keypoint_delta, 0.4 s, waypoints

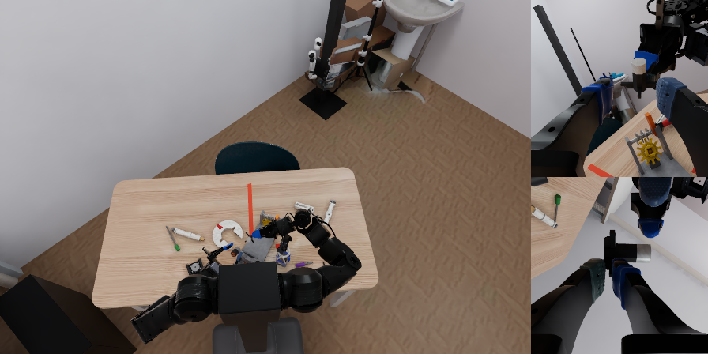R -46 1078 396, -94 28 -18, -14 -83 -53, 8. L -117 1075 336, 71 -37 59, 70 40 -59, 38. Camera 1334, -1 86 51, 100 1 0

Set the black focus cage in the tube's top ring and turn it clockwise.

R486490498502499490505515495 L500499500496499503502503498
